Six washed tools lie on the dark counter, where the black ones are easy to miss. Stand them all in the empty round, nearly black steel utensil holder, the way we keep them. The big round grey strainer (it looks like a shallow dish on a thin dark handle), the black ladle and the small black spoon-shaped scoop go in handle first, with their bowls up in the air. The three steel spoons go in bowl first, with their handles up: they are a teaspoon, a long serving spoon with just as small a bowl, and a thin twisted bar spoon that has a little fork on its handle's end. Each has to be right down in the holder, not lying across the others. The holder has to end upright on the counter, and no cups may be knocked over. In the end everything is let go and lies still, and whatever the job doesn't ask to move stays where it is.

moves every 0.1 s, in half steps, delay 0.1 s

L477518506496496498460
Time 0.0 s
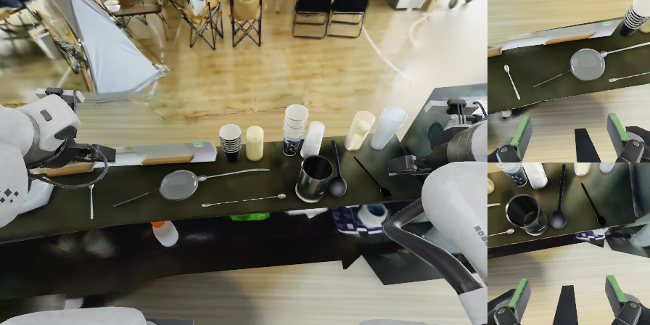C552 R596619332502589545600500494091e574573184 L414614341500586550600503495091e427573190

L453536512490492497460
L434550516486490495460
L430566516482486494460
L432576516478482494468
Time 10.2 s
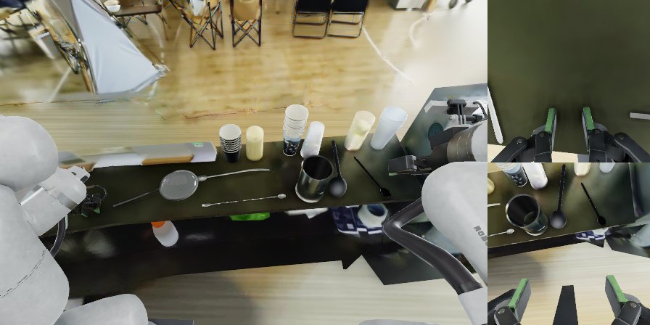C552 R596619332502589545600500494091e574573184 L354715357496599510594500534037e406563297

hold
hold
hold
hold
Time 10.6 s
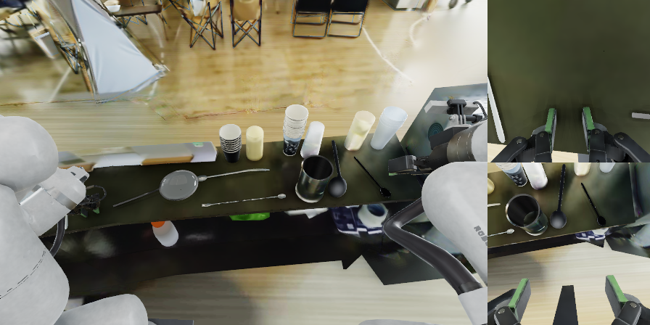C552 R596619332502589545600500494091e574573184 L353715357496599510594500534037e405563296

hold
L477476488
L450454480
L430442474498496498500
L420434475
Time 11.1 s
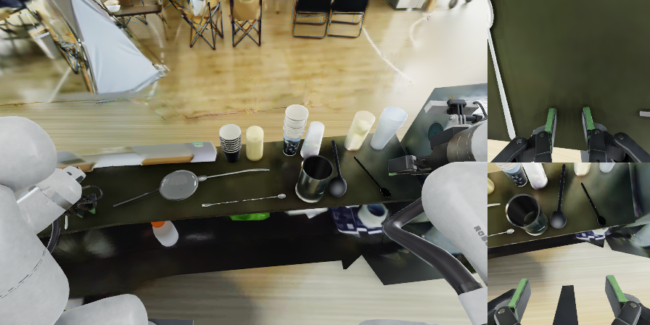C552 R596619332502589545600500494091e574573184 L347712355495600509594502534037e405562295

L435444480500496498500
L446470473
L459496466502498496500
L465512463
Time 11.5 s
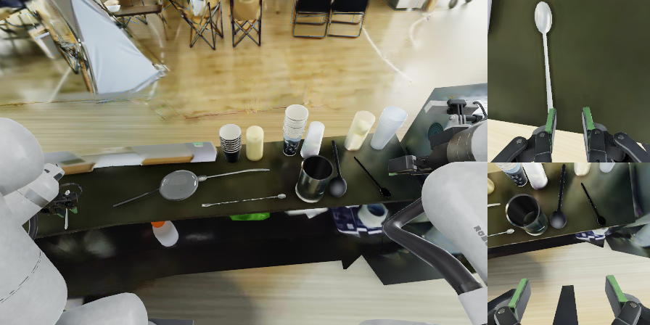C552 R596619332502589545600500494091e574573184 L337706352494600508593502538037e403561292

L471516465
L486524481
L498530496
L505532506
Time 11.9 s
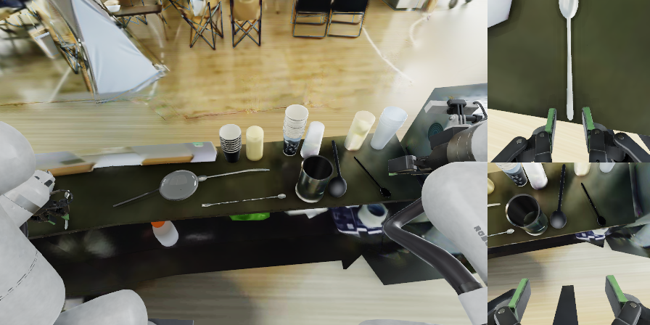C552 R596619332502589545600500494091e574573184 L333708347495600507593502538037e400562292

L503530510
L499524510
L495522510
L493520507
